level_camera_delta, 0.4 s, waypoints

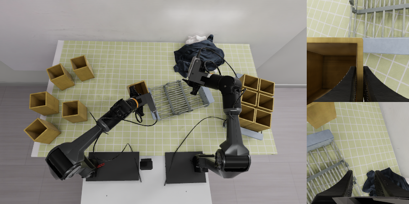R 178 662 374, -49 70 52, 24 -47 85, 30. L -26 771 303, 29 81 52, 34 42 -84, 6. Camera 982, 4 94 35, 100 -4 0

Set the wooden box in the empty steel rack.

R456503469502483498499 L534487485506520501494
